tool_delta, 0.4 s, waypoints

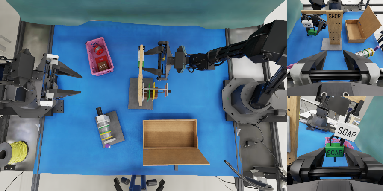R 1 635 259, -100 -3 0, 1 -35 94, 43. L -208 521 137, 90 44 -3, -3 0 -100, 42. Camera 771, 1 98 19, 100 -1 0

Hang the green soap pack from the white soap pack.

R496518500499499500489 L500500500500500500499
